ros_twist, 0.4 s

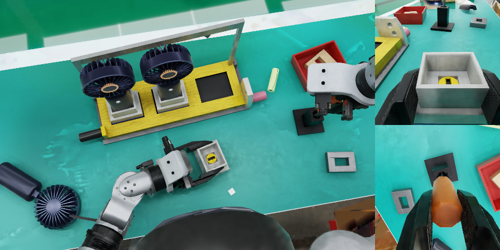R 245 -270 124, 5 17 -98, 95 -30 0, 22. L 200 -54 39, 21 -96 -17, -98 -22 0, 49. Camera 98 16 731, 24 -4 -97, -17 -99 0

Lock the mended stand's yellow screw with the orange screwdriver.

right_twist: {linear: {x: 0.002, y: 0.000, z: -0.039}, angular: {x: 0.00, y: -0.01, z: 0.00}}
right_gripper: {position: 0.000}
left_twist: {linear: {x: -0.006, y: 0.028, z: 0.012}, angular: {x: 0.02, y: 0.02, z: 0.00}}
left_gripper: {position: 0.075}
